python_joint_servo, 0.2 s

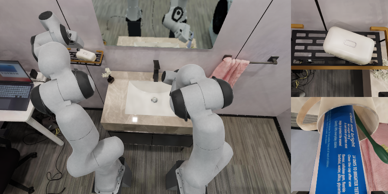R joints 41 23 -31 -126 -65 120 5, 540 -302 203, 15 -88 -45, 99 17 0, 58. L joints 29 21 -4 -89 -5 122 73, 643 548 386, 23 0 -97, 0 -100 0, 78. Camera -148 15 1136, 52 4 -85, 6 -100 -1
right.servo_j([0.711, 0.399, -0.545, -2.204, -1.135, 2.088, 0.082])
right.gripper.move(0.058)
left.servo_j([0.510, 0.364, -0.068, -1.554, -0.092, 2.128, 1.275])
left.gripper.move(0.078)

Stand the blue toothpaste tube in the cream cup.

right.servo_j([0.689, 0.473, -0.534, -2.163, -1.106, 2.108, 0.108])
right.gripper.move(0.052)
